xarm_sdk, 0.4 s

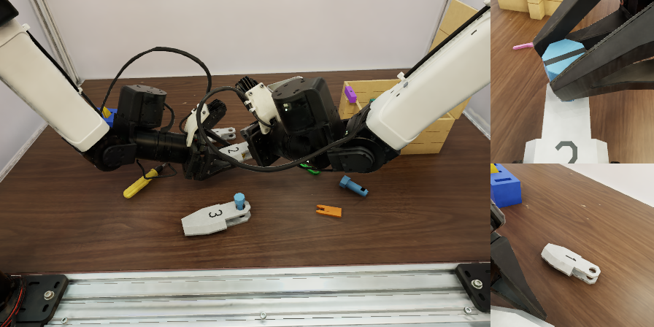R 274 7 105, 76 54 -36, 62 -76 17, 20. L 265 53 56, 23 -89 -39, -97 -25 0, 49. Camera -215 10 454, 75 1 -66, -1 -100 -3
right.set_servo_cartesian([274.3, 6.9, 104.7, 155.1, -66.9, 62.5])
right.set_gripper_position(191)
left.set_servo_cartesian([264.6, 53.3, 55.8, -179.3, -67.0, -76.1])
left.set_gripper_position(474)

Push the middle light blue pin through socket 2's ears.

right.set_servo_cartesian([274.0, 4.9, 91.5, 158.5, -68.7, 59.3])
right.set_gripper_position(0)
left.set_servo_cartesian([264.4, 52.8, 54.7, -179.8, -66.9, -75.6])
left.set_gripper_position(52)
